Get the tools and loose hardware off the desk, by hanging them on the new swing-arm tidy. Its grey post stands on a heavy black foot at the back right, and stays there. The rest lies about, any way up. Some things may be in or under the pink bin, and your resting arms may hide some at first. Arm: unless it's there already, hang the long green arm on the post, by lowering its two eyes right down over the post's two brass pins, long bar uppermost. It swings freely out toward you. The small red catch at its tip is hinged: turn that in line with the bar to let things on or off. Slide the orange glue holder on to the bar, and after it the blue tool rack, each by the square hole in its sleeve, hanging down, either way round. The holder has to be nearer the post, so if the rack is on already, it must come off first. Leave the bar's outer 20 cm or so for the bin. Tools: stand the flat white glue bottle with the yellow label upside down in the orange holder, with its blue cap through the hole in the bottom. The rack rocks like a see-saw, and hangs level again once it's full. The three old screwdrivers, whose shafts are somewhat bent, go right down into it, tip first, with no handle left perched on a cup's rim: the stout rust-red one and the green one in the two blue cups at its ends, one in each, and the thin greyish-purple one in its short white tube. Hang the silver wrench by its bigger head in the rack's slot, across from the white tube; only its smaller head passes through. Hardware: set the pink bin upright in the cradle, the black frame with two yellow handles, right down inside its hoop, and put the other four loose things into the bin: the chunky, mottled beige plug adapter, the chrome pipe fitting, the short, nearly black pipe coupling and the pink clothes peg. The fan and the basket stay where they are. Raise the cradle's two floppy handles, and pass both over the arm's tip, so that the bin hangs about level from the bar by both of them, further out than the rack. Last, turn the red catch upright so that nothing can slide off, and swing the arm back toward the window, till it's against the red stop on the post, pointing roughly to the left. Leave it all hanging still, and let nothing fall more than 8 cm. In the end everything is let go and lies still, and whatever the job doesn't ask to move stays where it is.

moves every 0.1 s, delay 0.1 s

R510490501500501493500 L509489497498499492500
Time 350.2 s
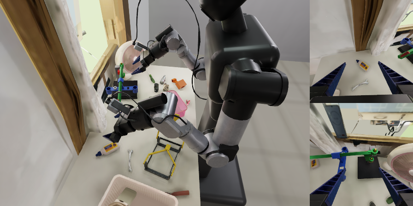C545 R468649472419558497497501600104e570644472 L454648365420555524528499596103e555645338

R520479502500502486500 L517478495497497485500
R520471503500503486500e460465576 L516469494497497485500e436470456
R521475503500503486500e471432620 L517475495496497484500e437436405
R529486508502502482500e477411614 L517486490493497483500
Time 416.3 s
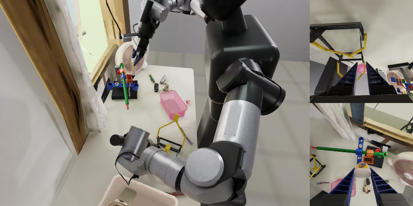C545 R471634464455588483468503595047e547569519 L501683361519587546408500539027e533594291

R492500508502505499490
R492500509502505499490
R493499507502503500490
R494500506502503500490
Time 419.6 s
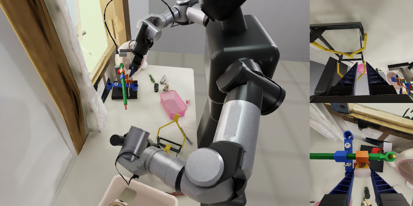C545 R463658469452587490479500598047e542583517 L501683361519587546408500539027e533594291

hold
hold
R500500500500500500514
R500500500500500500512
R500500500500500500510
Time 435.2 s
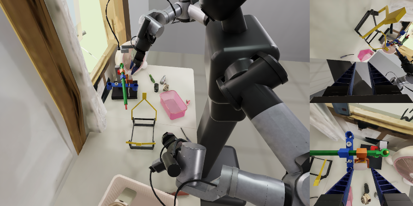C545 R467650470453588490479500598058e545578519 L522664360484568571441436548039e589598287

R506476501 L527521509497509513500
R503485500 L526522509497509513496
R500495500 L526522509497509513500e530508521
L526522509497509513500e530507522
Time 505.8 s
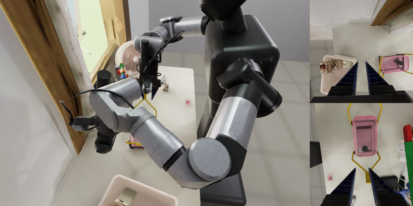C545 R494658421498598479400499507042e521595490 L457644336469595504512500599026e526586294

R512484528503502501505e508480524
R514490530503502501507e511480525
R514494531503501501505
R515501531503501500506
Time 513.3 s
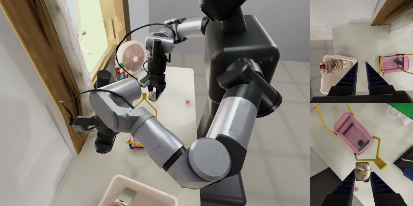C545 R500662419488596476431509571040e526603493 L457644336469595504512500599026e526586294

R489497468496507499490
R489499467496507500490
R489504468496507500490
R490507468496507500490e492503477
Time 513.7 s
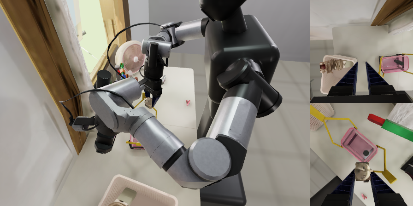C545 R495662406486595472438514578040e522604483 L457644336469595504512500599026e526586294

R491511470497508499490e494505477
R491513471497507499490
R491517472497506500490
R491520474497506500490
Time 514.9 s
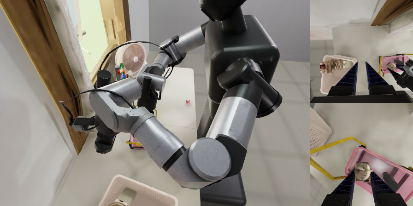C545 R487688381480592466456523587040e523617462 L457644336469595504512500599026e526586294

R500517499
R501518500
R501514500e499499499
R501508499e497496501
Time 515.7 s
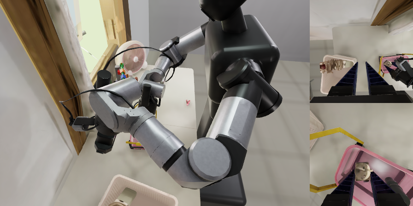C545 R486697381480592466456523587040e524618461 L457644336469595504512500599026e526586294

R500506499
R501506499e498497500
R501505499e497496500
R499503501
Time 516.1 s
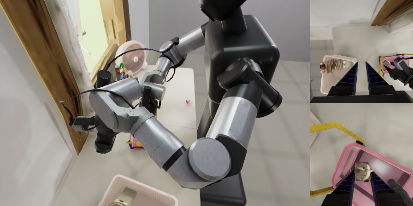C545 R487699380480592465456524587040e524618460 L457644336469595504512500599026e526586294

R499502502
R500502502
R500501502
R500501502
R500501502
R500501502
R500501502
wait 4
R501501501500501500514
R500501501500501500510
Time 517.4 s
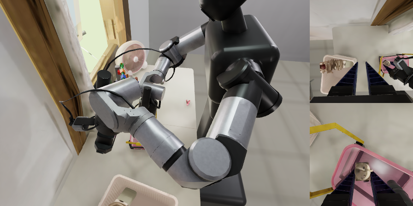C545 R486699380480592465457523587041e524617460 L457644336469595504512500599026e526586294

R501501500500500500508
R500497495
R500497495
R500497495
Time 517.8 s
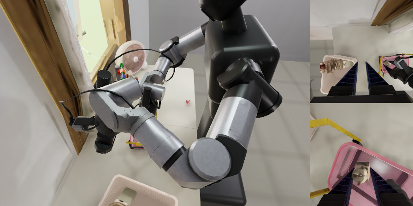C545 R487700382480592467457523588050e524617461 L457644336469595504512500599026e526586294

R500482495
R500468495
R498460495
R499461496
R507466501498496500500
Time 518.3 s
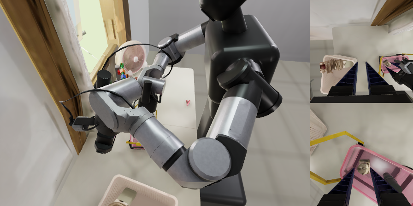C545 R487688382481592467457523588050e521613464 L457644336469595504512500599026e526586294

R516470507498494499500
R520475513499494499500
R521476514499493499500
R521480518500501497500
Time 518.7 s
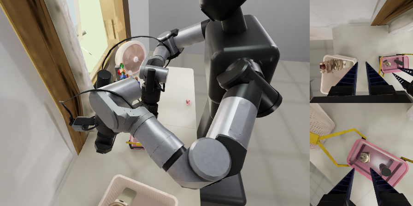C545 R493679387485593465452524584050e520610471 L457644336469595504512500599026e526586294

R520482521500510495500
R520486523500514494500
R519488524500515495500
R519491525500515495500
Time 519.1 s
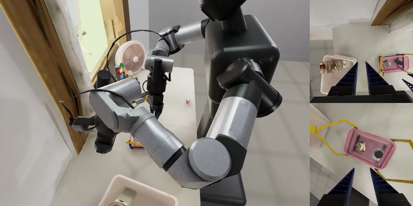C545 R501673397487594469468525591050e522609480 L457644336469595504512500599026e526586294

R518493526500516495500
R516495528501517495500e515508521
R515496528501516495500e516507521
R513497528501516496500
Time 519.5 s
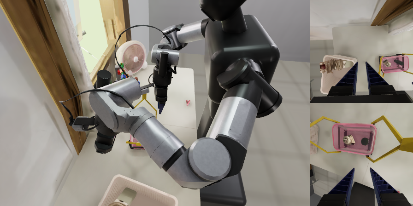C545 R509672411488596476497524597050e528610490 L457644336469595504512500599026e526586294

R513498530501517496500
R512500530501517496500
R512501530501517496500
R511502530501517496500
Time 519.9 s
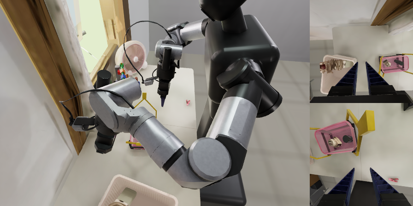C545 R514672425488598482524520595050e536610500 L457644336469595504512500599026e526586294

R510502530501517497500
R509503531501518497500
R508503531501518497500e520489523
R506504530501518497505e520488521
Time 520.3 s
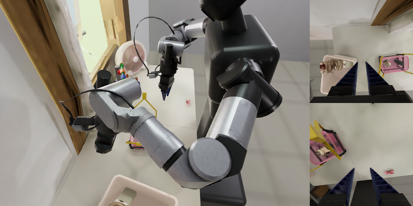C545 R518674438490599487547516587050e543609508 L457644336469595504512500599026e526586294

R505505530501518497505
R505505529501518497500
R505505529501518498500
R504504529501518498500
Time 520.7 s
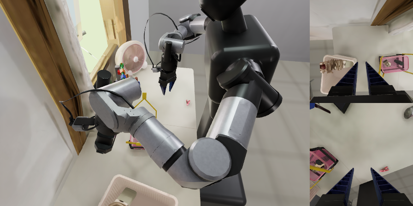C545 R521677453492599493572511569054e554603517 L457644336469595504512500599026e526586294

R504504529501518498500
R502505528501519498500
R502505529501519498500
R500505529501519498500
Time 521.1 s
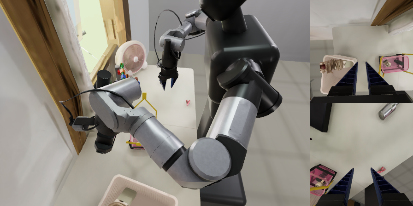C545 R523679464494600497587507550054e561599522 L457644336469595504512500599026e526586294

R500505528501519498500e518494507
R499505527501519498500e517495505
R498505527500519498500
R497504527500519499500
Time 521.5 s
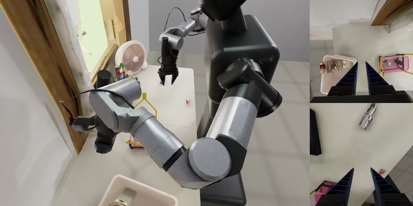C545 R523682478498600500598502520054e569595525 L457644336469595504512500599026e526586294

R497504527501519499500
R496504526500518498500
R495503526500519498500
R494503529501519499500
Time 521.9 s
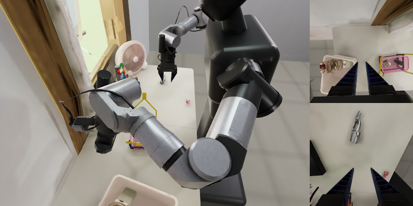C545 R523684488501600501600499496054e573592526 L457644336469595504512500599026e526586294

R494503530500517500500
R493503529500512501500
R492502526500506501500e507500501
R492501520499504502500e506502500
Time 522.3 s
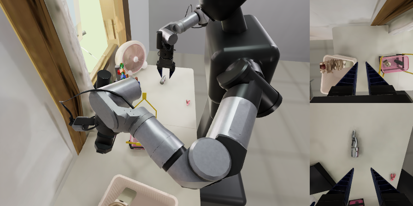C545 R521685501503600501597498476054e576589527 L457644336469595504512500599026e526586294

R495500510499503502500
R495500508500502501500
R494499509
R493499509500502502500
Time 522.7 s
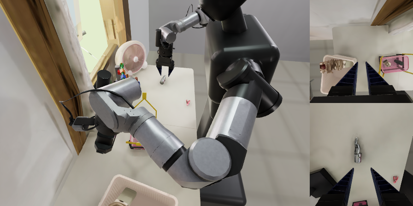C545 R520686506502600501596498472054e577589527 L457644336469595504512500599026e526586294

R494499506
R496499505499502501500
R495499505
R495499506
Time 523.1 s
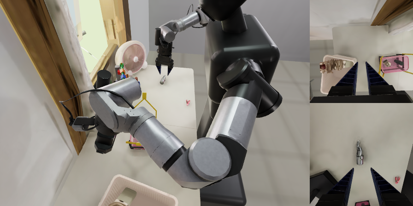C545 R519686509501600500595499470054e577589527 L457644336469595504512500599026e526586294

R495499504500501502500
R494498503
R496499502
R497499500
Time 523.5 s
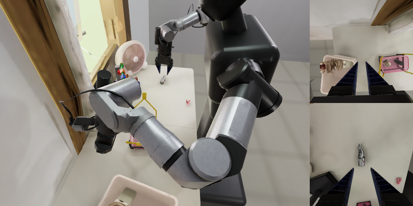C545 R519686511501600500595499469054e577588527 L457644336469595504512500599026e526586294

R497498499
R497498499
R497499498
R497499498
R497499498
R497499498
R497499498
R497499498
R498499499
R498499499
hold
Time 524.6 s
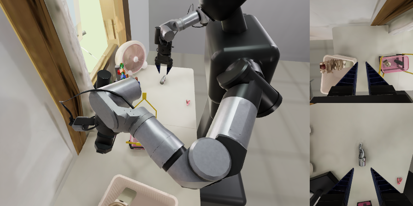C545 R518686511500600500595500469054e577589527 L457644336469595504512500599026e526586294

hold
R500511500
R500521500
R502526500
R501526501
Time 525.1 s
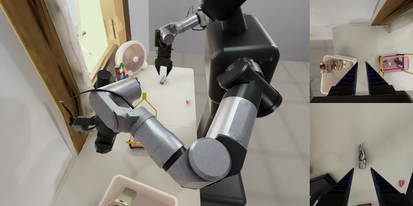C545 R518693511500600500595500469054e577593526 L457644336469595504512500599026e526586294

R501527501
R501526501
R501517501
R500509501
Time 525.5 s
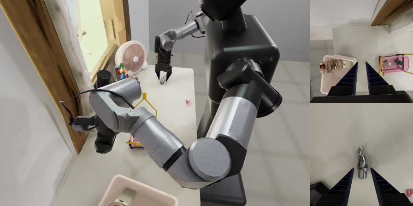C545 R518702511500600500595500469054e576600524 L457644336469595504512500599026e526586294

R499504501500500500460
R500502500500500500460
R500501500500500500460
R500500500500500500469
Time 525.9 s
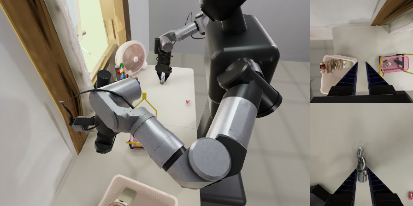C545 R518703511500600500595500469032e576601524 L457644336469595504512500599026e526586294

R500500500500500500469
R500500500500500500469
R500486499
R500472499
R496470491501495501490
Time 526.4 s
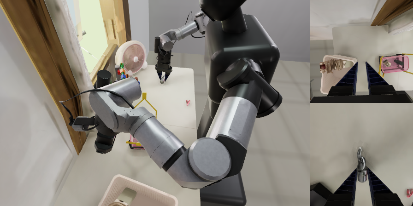C545 R518698511500600500595500468032e576598525 L457644336469595504512500599026e526586294

R495475481502491502490e501492502
R493476474502489503490e500496501
R493476474502489504490
R493476474502488504490
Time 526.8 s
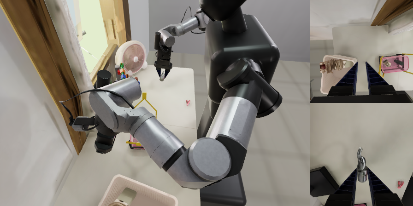C545 R516688502496600503598504482032e575594526 L457644336469595504512500599026e526586294

R493477474503488503490
R493477474503488503490
R493478472502488504490
R493479472502488504490
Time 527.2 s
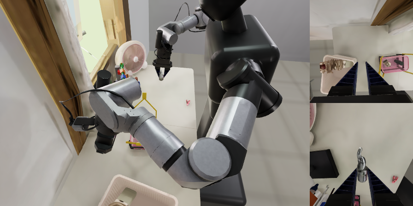C545 R513679493492599506600509497032e572593526 L457644336469595504512500599026e526586294

R493479471502488503490
R493479471502488503490
R492480471502488504490
R493481471503487504490e480511492
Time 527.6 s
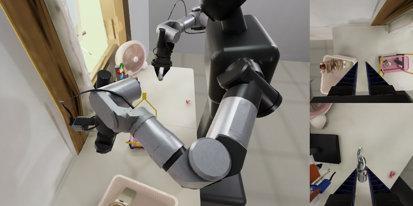C545 R510671481486599507598513514032e566595524 L457644336469595504512500599026e526586294

R493481470503487504490
R491482469502487504490
R490483470502487504490
R489485470503487504490
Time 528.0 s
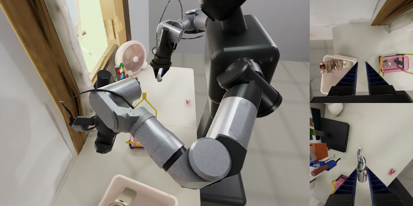C545 R507663469480598508593517532032e556598520 L457644336469595504512500599026e526586294

R488486470503487504490e467492486
R489487469503487504490e467487485
R490488469503486504490
R493490467503485504490
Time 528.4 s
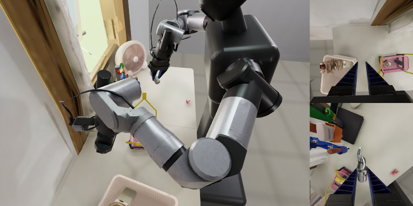C545 R502658457473596507584520550032e543597514 L457644336469595504512500599026e526586294

R494491467503486504490
R496493466503485504490e471487478
R496495466503485504490e472483478
R495499468504485504490
